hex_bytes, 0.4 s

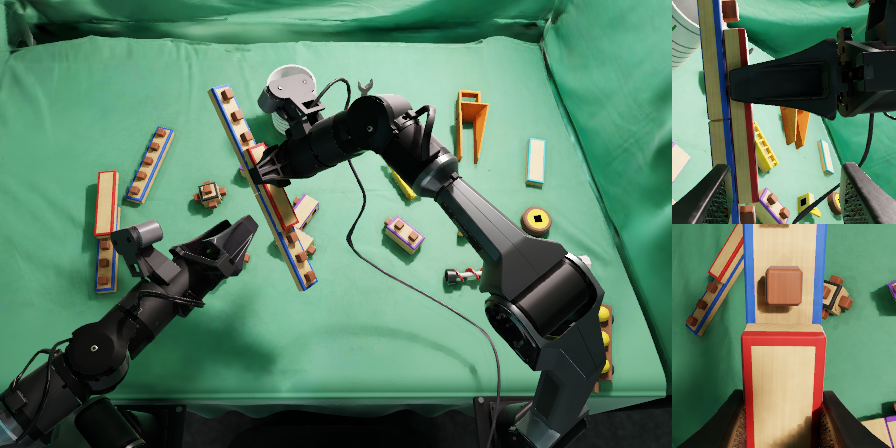R -90 634 346, -68 73 9, 62 50 61, 31. L -122 597 241, 53 23 82, 64 -74 -20, 49. Camera 851, 1 92 38, 100 -1 0

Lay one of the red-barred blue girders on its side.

8037FC8017F97FC811FFF77D76F9338887B87E0848
